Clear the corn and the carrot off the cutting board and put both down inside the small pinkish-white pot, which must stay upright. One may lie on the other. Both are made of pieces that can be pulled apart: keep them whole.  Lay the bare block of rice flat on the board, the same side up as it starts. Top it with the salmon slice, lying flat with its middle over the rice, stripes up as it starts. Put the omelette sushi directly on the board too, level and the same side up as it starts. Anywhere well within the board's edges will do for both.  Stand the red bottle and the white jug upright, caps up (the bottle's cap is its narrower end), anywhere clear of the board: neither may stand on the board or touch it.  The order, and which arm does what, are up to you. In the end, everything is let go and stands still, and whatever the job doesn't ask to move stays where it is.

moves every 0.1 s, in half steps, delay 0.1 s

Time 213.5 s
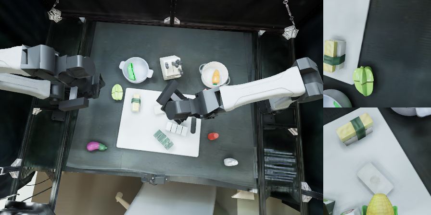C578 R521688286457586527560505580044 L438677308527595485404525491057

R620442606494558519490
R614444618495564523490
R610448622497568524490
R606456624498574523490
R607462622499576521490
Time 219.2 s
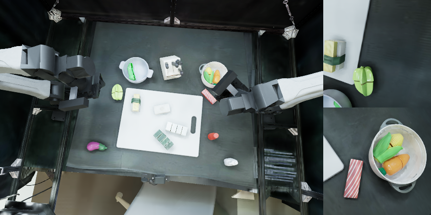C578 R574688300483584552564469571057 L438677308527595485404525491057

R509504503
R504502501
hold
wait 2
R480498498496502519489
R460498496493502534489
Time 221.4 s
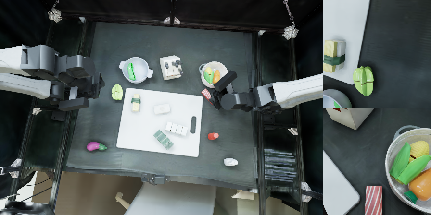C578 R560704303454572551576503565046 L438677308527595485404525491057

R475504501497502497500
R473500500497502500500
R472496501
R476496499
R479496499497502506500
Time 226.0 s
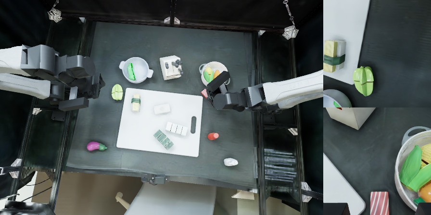C578 R557706303457574551577501564022 L438677308527595485404525491057

R506504500
R503504500
R504504501
R504502501
R503494500500500503490
R501486499499500507490
R494466489498490514490
R487452479495478520490
R457446455496452513490
R431450433497428500490
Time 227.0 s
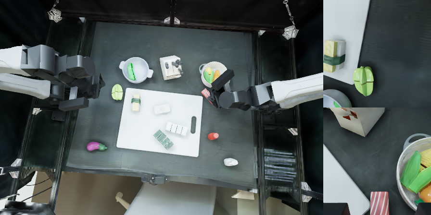C578 R555699302445570546571510570022 L438677308527595485404525491057

R397462414502406489490
R367460403505394489490
R341460415507392496490
R331462429510392501490
R332466463510404510490
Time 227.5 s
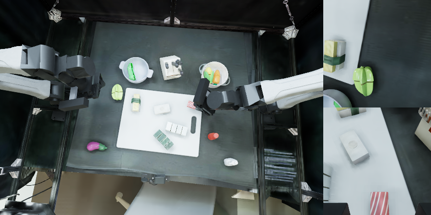C578 R537695288437576515528505596022 L438677308527595485404525491057

R338470491512416517490
R363482515511438518490
R383492520510454515490
R410508512506470508490
R425520507504482504490
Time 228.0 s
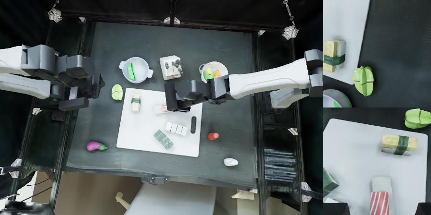C578 R511692289432573491488501599022 L438677308527595485404525491057

R449528505503490500490
R466532504503496497490
R476526505
R478518506501500499490
R476508505
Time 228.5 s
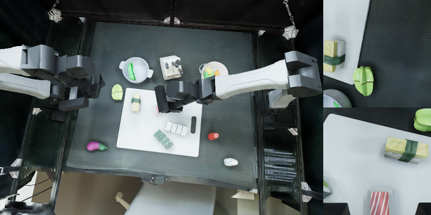C578 R506698289436576488483500598022 L438677308527595485404525491057

R476502505
R479500505
R480502506
R480502506
R480502506
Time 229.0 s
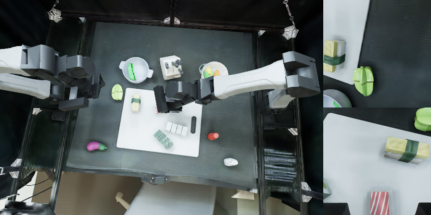C578 R505698289435575488482500598022 L438677308527595485404525491057

R485500505
R490500505
R494498503
R496498502
hold
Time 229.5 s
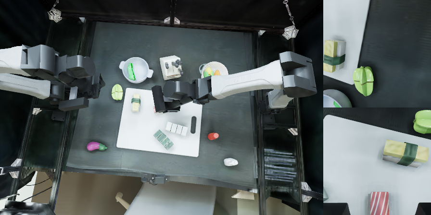C578 R503699289435575489482500598022 L438677308527595485404525491057

hold
hold
hold
hold
R500500500500500500525 L517502491496492502500
R500500500500500500525 L532504481492484503500
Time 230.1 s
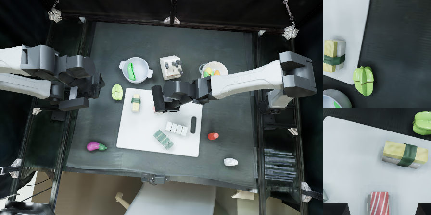C578 R503698289435575489482500598023 L438678308526595485404525491057

R500500500500500500521 L558508464487476505500
L580504449485472502500
R507492501 L604504433482464499500
R514486502500500503500 L616508422479456499500
R537466504499500507500 L623512415477448498500
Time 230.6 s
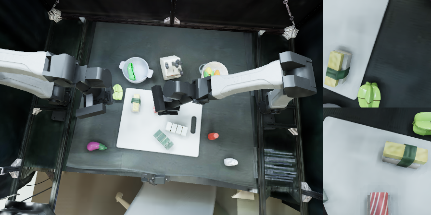C578 R503698289435575489482500598046 L448681300520596481404515478057

R557448507499502510500 L626514412474444495500
R588424505499502516500 L626512409471440492500
R600404501501500523500 L626512409469436493500
R612404495500500527500 L624512408469438493500
R614412495501500528500 L621514408467440494500
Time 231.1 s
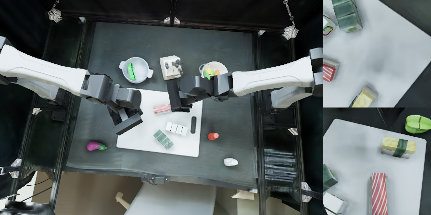C578 R517686290427568490484497599046 L472687282525594476417509445057

R600434495501500525500 L606512419470448494500
R586452496501500523500 L592510430473454494500
R566474496499500516500 L569506447477466495500
R552490497499500510500 L554504457483474495500
R535500497 L534502472487484496500
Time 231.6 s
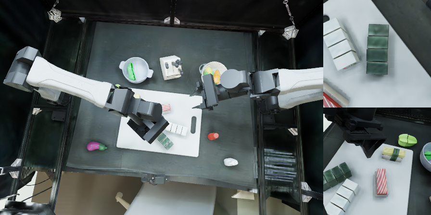C578 R531674290417555490485494599046 L486690271533590472433502426057

R524508498 L523500481491490497500
R517510499 L515500487494494497500
R517512499 L515500490
R515512498 L514500491
R517512497 L511500491
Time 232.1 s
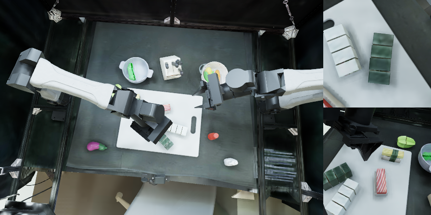C578 R533673290416554491485494599046 L489690270536589471437500423057

R514510497 L510500493
R508502497 L507500493
R504500498 L504498496
hold
R503504500
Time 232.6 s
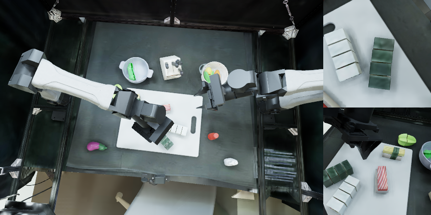C578 R534674290416554490485494599046 L490690268537588470437500422057

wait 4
L512500487500504500500
L526502472500508497500
L546508450500512497500
L556514437500516497500
L552522442500514497500
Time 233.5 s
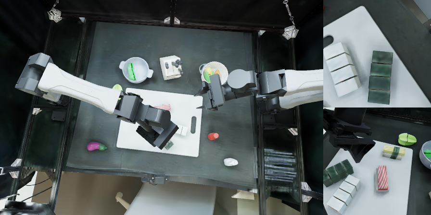C578 R534674290416554490484494599046 L496690263538587468435501424057

L539528455501512501500
L523534472503508503500
L521536481504506504500
L511536488503504506500
L510532490503504506500
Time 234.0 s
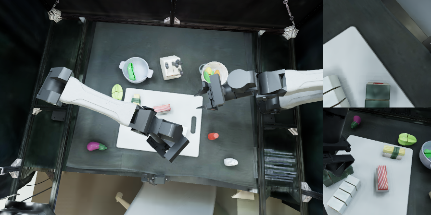C578 R534674290416554490484494599046 L505696254536587466431500428057

L507530493504504504500
L504526493504504504500
L501522496504504504500
L500520497504504504500
L499514501
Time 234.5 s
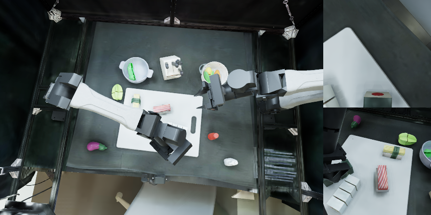C578 R535674290416554490484494599046 L507700252534588466430500429057

L496510504
L493508504
L493508504
L493508504
L494506503
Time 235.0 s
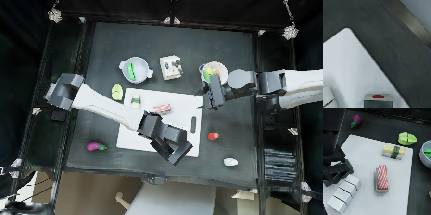C578 R535674290416554490484494599046 L507701252533588466429500429057

L494504503
hold
hold
hold
hold
L501500501499498499467
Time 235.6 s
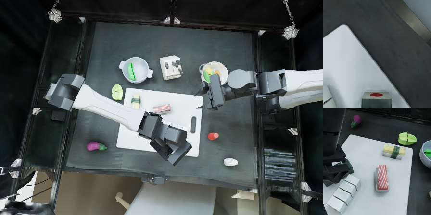C578 R535674290416554490484494599046 L506702252532589467429499430057

L501498501499498499467
L501498501499500499480
L501498501499500499491
L501498501499500499491
L500500500500500500491
L500496500500496500490
L500492500
L496492504499482499490
L492492506499472499490
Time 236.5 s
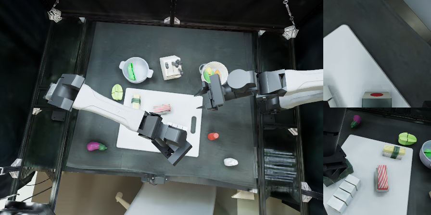C578 R535674290417554490484494599046 L506702252532589467429500429034

L486492506499460499490
L482492508499452501490
L479494505499454501490
L480496503499456501490
L483498503499466501490
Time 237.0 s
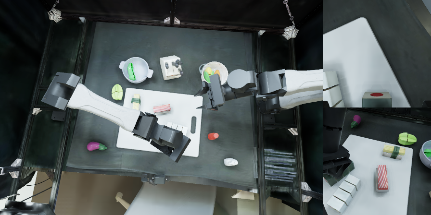C578 R535674290417554490484494599046 L505702254540588475447501415034

L486498500497474503490
L487498499499484504490
L486498498499490504490
L487498496499494504490
L487498496
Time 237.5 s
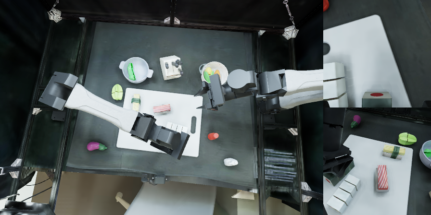C578 R535674290417554490484494599046 L505702254543588481458501409034

L487498496
L487498496
L489498498
L492498500
L496498504
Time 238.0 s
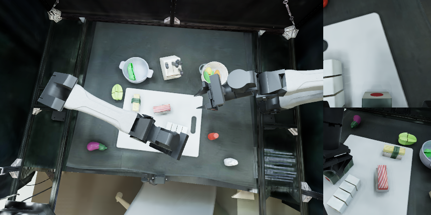C578 R535674290417554490484494599046 L503702253542589481459500409034

L499498504
hold
L503498503
L503498503
hold
L503498500500502497524
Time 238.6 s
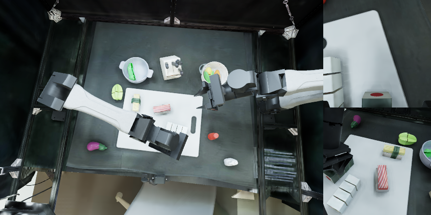C578 R535674290417554490484494599046 L503702254542589481459500409034

L501498499500502497524
L503498500500502497519
L508494500
L508480500498500493500
L507468498497500492500
